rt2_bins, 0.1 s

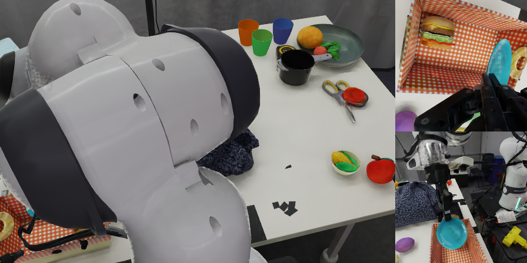R 414 211 210, -10 34 -94, -24 91 35, 5. Camera -175 33 965, 64 -17 -75, -25 -97 0

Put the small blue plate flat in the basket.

0 128 131 127 127 129 130 255
